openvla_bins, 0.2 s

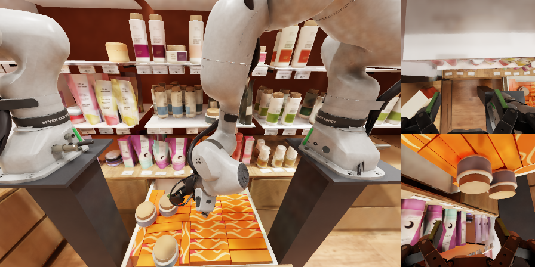R -105 242 614, -65 37 66, -52 41 -75, 91. L -699 -354 432, -1 55 84, 100 -2 3, 91. Camera 851, 1 -89 -46

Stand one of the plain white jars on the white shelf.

126 136 132 126 127 126 255 128 128 128 128 128 128 255
